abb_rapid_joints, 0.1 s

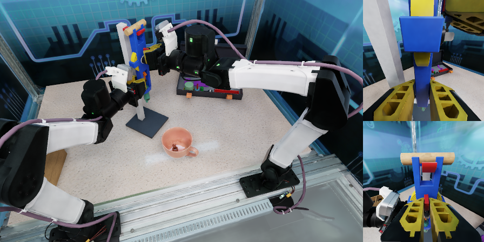R joints 42 83 67 13 -2 -1, 354 23 361, 71 70 -6, 70 -71 2, 7. L joints -26 83 37 47 19 -1, 364 61 259, 70 -71 1, -71 -70 -1, 22. Camera -225 73 694, 64 -17 -75, -26 -96 0
T_ROB_R: MoveAbsJ [42.5,83.3,66.5,13.4,-2.1,-1.5], vmax, fine, tool0;
T_ROB_R: g_MoveTo 7.4;
T_ROB_L: MoveAbsJ [-26.4,83.1,37.1,47.3,18.8,-0.7], vmax, fine, tool0;
T_ROB_L: g_MoveTo 22.0;

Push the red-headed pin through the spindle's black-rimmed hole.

T_ROB_R: MoveAbsJ [42.6,83.6,66.4,11.5,-1.6,-1.3], vmax, fine, tool0;
T_ROB_R: g_MoveTo 0.0;
T_ROB_L: MoveAbsJ [-26.6,83.1,37.0,47.3,18.4,-1.1], vmax, fine, tool0;
T_ROB_L: g_MoveTo 0.0;
